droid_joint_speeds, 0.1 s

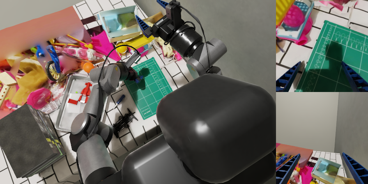R joints -15 -19 -1 -139 168 -58 100, 502 -176 409, 97 21 -9, 21 -98 0, 101. L joints -59 12 -50 -45 -102 -48 -43, 455 -84 25, 14 -58 -80, -95 -31 6, 98. Camera 97 95 1004, 24 -13 -96, -49 -87 0

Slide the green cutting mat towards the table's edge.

[0.00, 0.00, 0.00, 0.00, 0.00, 0.00, 0.00, 0.00, -0.13, -0.04, -0.24, 0.21, 0.29, 0.13, 0.14, 0.03]
